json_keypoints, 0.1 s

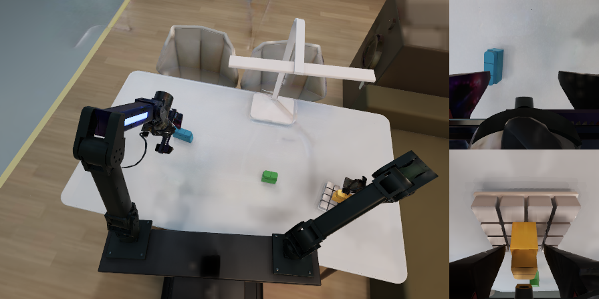R 242 -509 51, 19 49 -85, -93 37 0, 54. L 362 178 205, 21 -17 -96, -96 17 -24, 84. Camera -169 -37 1061, 50 2 -86, 9 -100 2
{"right": {"points": [218.9, -567.9, 153.0, 276.7, -523.0, 50.9, 207.6, -495.6, 50.9]}, "left": {"points": [337.3, 198.0, 320.9, 312.9, 186.9, 193.0, 412.0, 169.2, 217.6]}}

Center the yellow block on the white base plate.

{"right": {"points": [218.9, -567.8, 153.3, 276.8, -522.8, 51.1, 207.2, -495.2, 51.3]}, "left": {"points": [337.2, 198.0, 320.8, 312.7, 186.9, 192.8, 412.0, 169.3, 217.5]}}
